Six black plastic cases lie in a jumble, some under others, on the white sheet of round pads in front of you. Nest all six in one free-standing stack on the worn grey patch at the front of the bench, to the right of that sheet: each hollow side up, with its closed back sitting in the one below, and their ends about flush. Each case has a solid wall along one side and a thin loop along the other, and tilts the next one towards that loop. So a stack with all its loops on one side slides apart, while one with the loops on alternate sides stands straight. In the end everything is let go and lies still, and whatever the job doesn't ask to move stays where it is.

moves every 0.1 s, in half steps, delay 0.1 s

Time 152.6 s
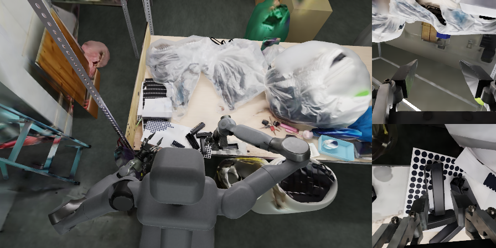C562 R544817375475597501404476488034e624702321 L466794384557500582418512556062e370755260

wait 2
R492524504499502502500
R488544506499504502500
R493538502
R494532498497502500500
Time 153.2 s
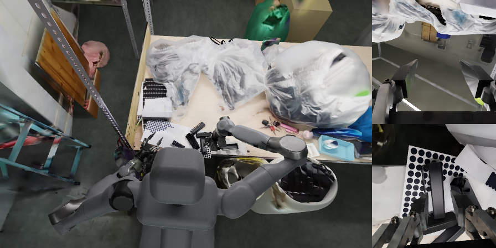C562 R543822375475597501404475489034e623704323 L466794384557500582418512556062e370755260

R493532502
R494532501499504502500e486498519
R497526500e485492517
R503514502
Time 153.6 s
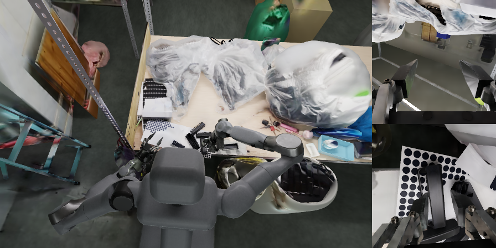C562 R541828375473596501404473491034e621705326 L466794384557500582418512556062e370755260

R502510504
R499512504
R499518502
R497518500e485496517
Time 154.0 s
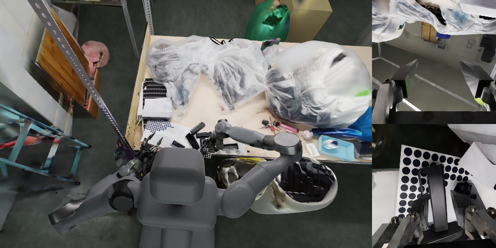C562 R541830375473596501404474491034e620705328 L466794384557500582418512556062e370755260

R497516500e485492517
R502508504500500497493
R502504504500502500493
R502500504500502500486
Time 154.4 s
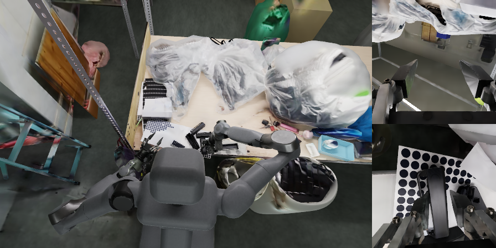C562 R540832375474596500404474491031e618704330 L466794384557500582418512556062e370755260

R503500502500500500486
R503502502500500500486
R503500502500500500486
R502500501500500500493
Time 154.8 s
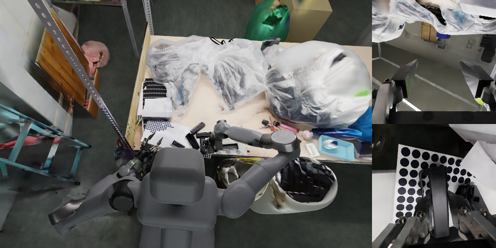C562 R540832375474596500404474492025e618704330 L466794384557500582418512556062e370755260

R502500501500500500493
R502500501500500500493
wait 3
R500474500 L512500497500506500500
R500446500 L525500496500510500500
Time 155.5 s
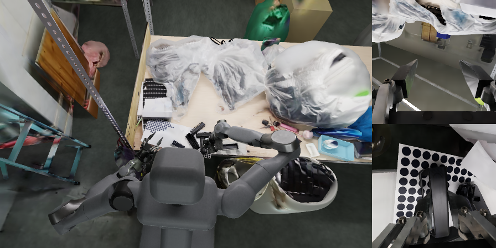C562 R540832375474596500404474492025e618704330 L467794384557500582419512557062e371755260

R495428504500510497490 L536500495500512500500
R491426508499518494490 L543500492498512499500e516528499
R488438513498524489490 L549500491498512499500e520534497
R485448517497528488490 L550496492501510498500
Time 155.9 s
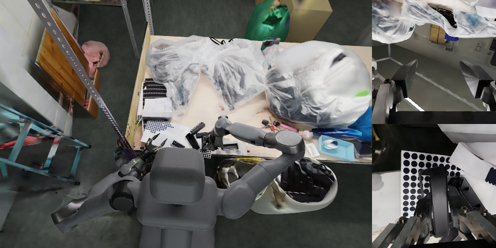C562 R541820376477597500403477503025e618697328 L474795382564500577424513564062e372758261

R480456517497530488490 L553494492501512498500
R479458522497532488490 L556496489500512497500
R478462523495530486490 L556496492500512497500
R479462529495530486490 L556496492498512499500
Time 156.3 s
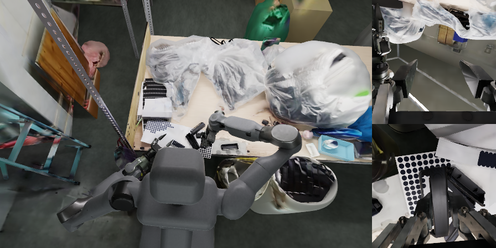C562 R538812378487599500405487527025e611690332 L485794380570500571429513570062e375764262

R477466531497532488490e458486534 L554496495500512500500
R476466532498532486490e458492534 L555496496501514498500
R471470529495532486490 L556498502500512497500
R469472529494532488490 L552500506498512499500
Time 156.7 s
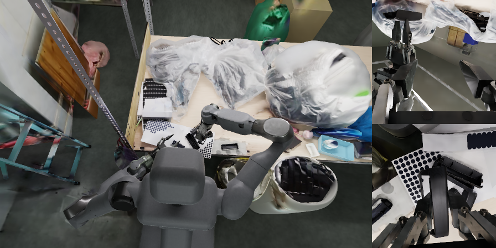C562 R534805383497600498413498550025e603687339 L496794379576500565436514576062e379771266

R473472530494532488490 L550498510500512500500
R475472531495532486490 L543498516500512500500
R482482521499518492490 L527498510500508500500
R483486517499516494490 L519498511500506500500
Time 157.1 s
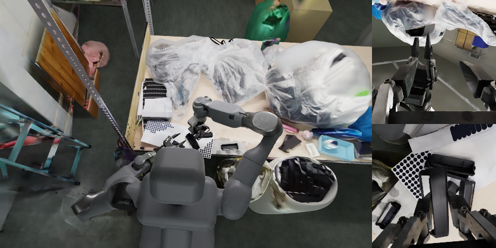C562 R530800388505600494427508568025e592685345 L505794381581500558443515581062e383777272

R485484514496522492490 L522502511498506499500
R483482517496520492490 L520500513500506497500
R487490511498510496490 L512500507
R488492509500510497490e471482506 L508502506500504500500
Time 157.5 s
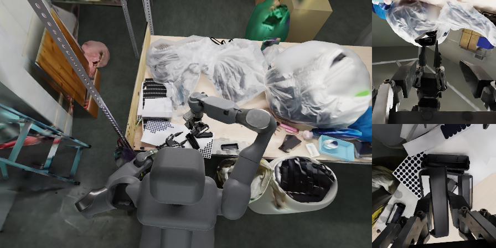C562 R528797391509599491436513576025e586684348 L509793383584499555446515583062e385780276

R488492506498512496490e466480505 L509500504
R495488514499512494490 L511500506500504500500
R494490511499512494490 L510500503500506500500
R493490510499512494490 L509502504
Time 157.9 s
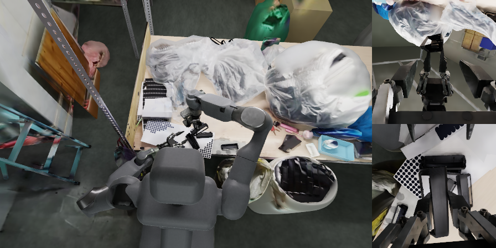C562 R526795393510599488443515581025e581682349 L511793384585499552449515584062e386781278

R491492506498510496490 L508502506498504499500
R495496504 L506500502
R497498500e487490501
Re488490499
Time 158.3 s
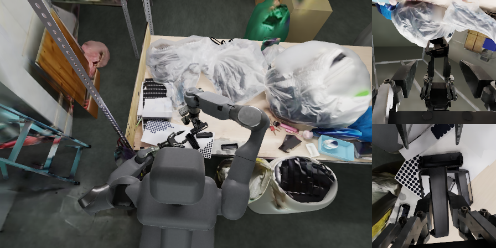C562 R525794394512598487448517584025e578681350 L512794385586499550450516585062e387782280

hold
hold
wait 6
L518500509498500499500
L531500515497500498500
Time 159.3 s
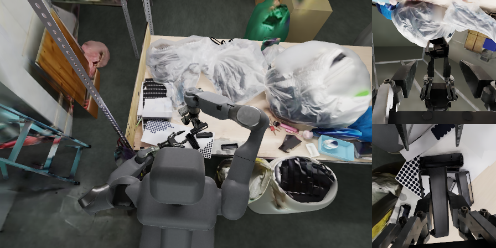C562 R525794394512598487448517584025e577680350 L512794385587499550451516585062e387782280

L534498518
L525502516497498498500
L513500509
L510500507
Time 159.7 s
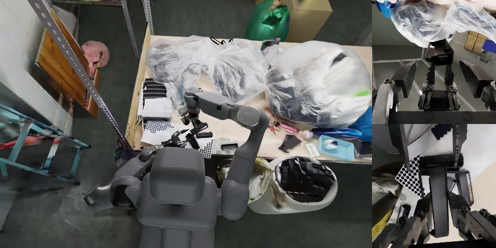C562 R525794394512598487448517584025e577680350 L518794388586499550451519585062e392786283

L513500509
L514500511
L513500509
L510500510
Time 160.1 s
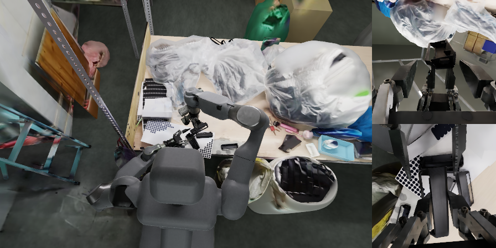C562 R525794394512598487448517584025e577680350 L521793389586499550451520585062e394788285

L513500509
L507502508
L503502502501500498493
L500502503502500501493
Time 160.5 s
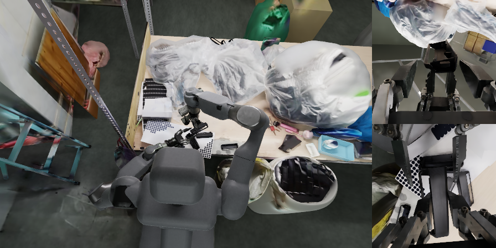C562 R525794394512598487448517584025e577680350 L523793390586499550451519585061e396789286

L502500501500500500486
L500498500500500500486
L500498500500500500486
L500498500500500500486
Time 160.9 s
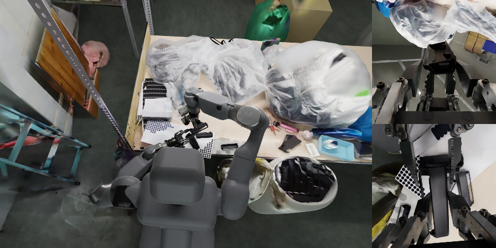C562 R525794394512598487448517584025e577680350 L523794391586499550451519585046e396789286

L500498500500500500486
L500498500500500500486
L500498500500500500493
L500498500500500500493
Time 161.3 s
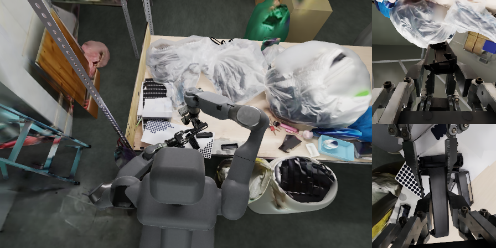C562 R525794394512598487448517584025e577680350 L523794391586499550451519585040e396789286

L500500500500500500493
hold
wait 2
R500502500500500500514
R500502500500500500508
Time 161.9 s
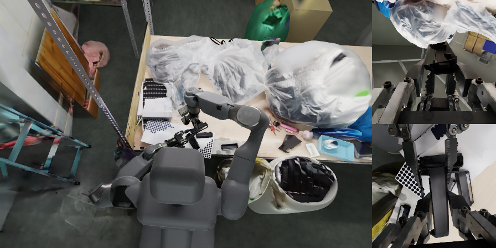C562 R525794394512598487448517584025e577680350 L523794391586499550451519585040e396789286

R500500500500500500505
hold
hold
hold
R498476503499500502528
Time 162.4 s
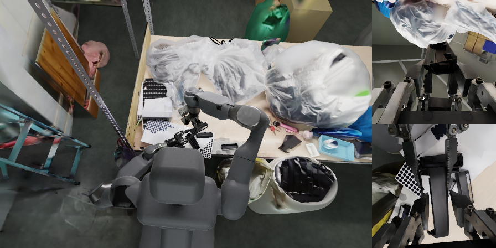C562 R525794394512598487448517584032e577680349 L523794391586499550451519585040e396789286

R494450508499500504528
R493458512502502504521
R505468514503504517507 L500500500461500476490
R516470509500504527500 L500500500422500455490
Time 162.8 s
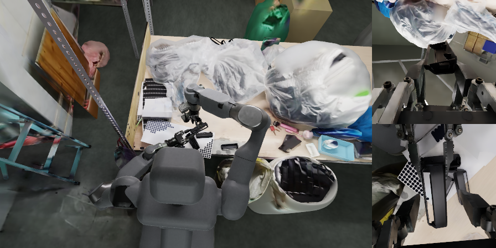C562 R524787394508599486448516584059e579678348 L523794391586499550452526584040e396789286

R517476507501504518500e545486473 L500500500450500470490
R516486505501504516500e533486475 L499498502461500476490
R523492502501502516500 L499500502448500469490
R531494505501506516500 L499502502450500473490
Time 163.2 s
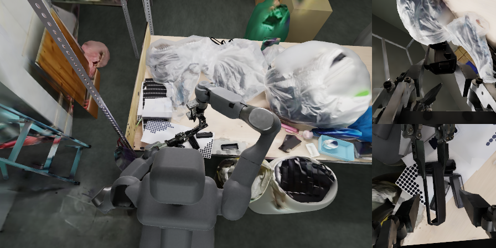C562 R527784396494599486448509585060e588677343 L523794390586498550464569563040e400792282

R519496501501504513500 L499500502464500481490
R514498501500502510500 L499496502467500481490
R514498501500502510500e519496484 L500500500464500478490
R513498502499502512500e519496484 L500500500462500477490
